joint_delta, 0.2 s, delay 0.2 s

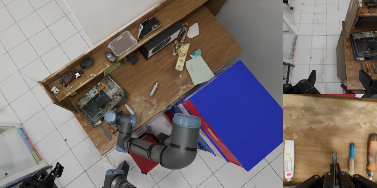R joints -47 -100 -126 -44 90 218, 420 -63 43, 0 0 -100, -8 100 0, 9. L joints -45 -53 -111 -86 69 41, 374 319 420, 48 -3 -88, -1 -100 3, 87. Camera 291 -187 1345, 13 -10 -99, -60 -80 0

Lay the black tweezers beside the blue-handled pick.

R501480492526500500491 L500500500500500500501
